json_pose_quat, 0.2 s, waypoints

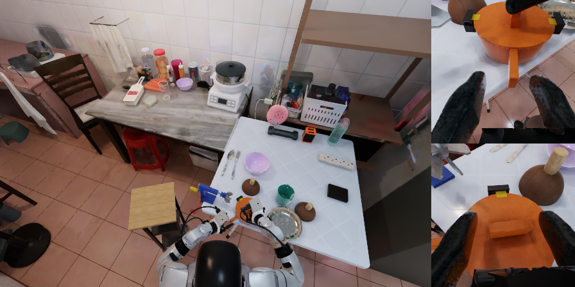R 328 -135 97, 76 35 -54, 41 -91 -1, 61. L 274 -42 59, 50 -71 -50, -82 -57 -1, 45. Camera -66 -7 1034, 65 4 -76, 4 -100 -2
{"right": {"position": [0.328, -0.135, 0.097], "rotation": [0.103, -0.860, -0.180, -0.467], "gripper": 0.061}, "left": {"position": [0.274, -0.042, 0.059], "rotation": [0.228, 0.766, -0.402, 0.446], "gripper": 0.045}}

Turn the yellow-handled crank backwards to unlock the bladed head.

{"right": {"position": [0.344, -0.123, 0.139], "rotation": [0.071, -0.872, -0.281, -0.393], "gripper": 0.062}, "left": {"position": [0.275, 0.030, 0.094], "rotation": [0.088, 0.704, -0.515, 0.481], "gripper": 0.046}}
